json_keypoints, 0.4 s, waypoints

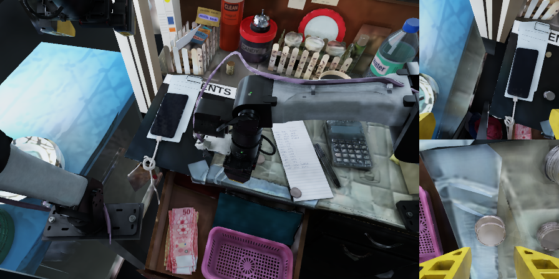R 115 63 34, 0 -3 -100, 94 -35 1, 34. L 271 351 304, 45 2 -89, 2 -100 -1, 94. Camera -178 151 598, 56 -2 -83, -2 -100 1
{"right": {"points": [115.2, 66.7, 154.0, 89.2, 72.9, 33.9, 140.1, 53.8, 34.2]}, "left": {"points": [216.7, 348.8, 410.7, 271.9, 293.7, 303.0, 269.7, 408.1, 304.1]}}

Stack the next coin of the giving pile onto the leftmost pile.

{"right": {"points": [90.3, 8.7, 170.4, 64.3, 16.2, 50.3, 115.8, -3.1, 50.5]}, "left": {"points": [216.6, 348.9, 410.8, 271.8, 293.8, 303.1, 269.6, 408.2, 304.3]}}
